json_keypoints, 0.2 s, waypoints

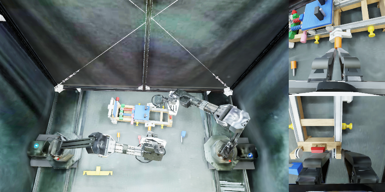R 258 -175 74, 0 1 -100, 100 -9 0, 17. L 110 -36 62, 71 21 -68, -6 -93 -35, 2. Camera -215 28 1236, 44 -2 -90, 1 -100 3
{"right": {"points": [258.0, -176.5, 194.3, 240.0, -173.3, 74.2, 276.8, -176.7, 74.3]}, "left": {"points": [25.7, -61.2, 142.7, 109.8, -45.9, 57.7, 111.0, -25.5, 65.4]}}

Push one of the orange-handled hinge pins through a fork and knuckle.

{"right": {"points": [257.9, -176.5, 194.3, 247.9, -174.2, 74.3, 268.8, -176.1, 74.3]}, "left": {"points": [-1.5, -65.1, 156.1, 82.1, -52.4, 70.2, 83.8, -32.7, 77.4]}}
